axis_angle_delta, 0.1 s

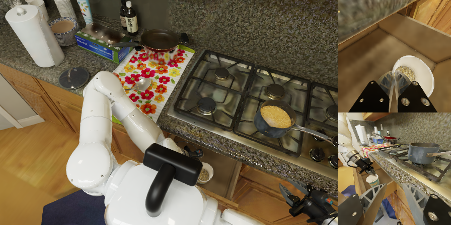R 289 -353 86, 56 72 -41, 79 -62 0, 35. L 313 -48 -122, 40 -47 -79, -77 -64 0, 3. Camera -99 -67 886, 51 24 -83, 42 -91 0

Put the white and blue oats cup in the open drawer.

right position: 0.0 0.0 0.0; rotation: -0.70 0.64 -0.32 0.1; gripper: 3.5
left position: 0.1 0.0 -0.6; gripper: 0.0
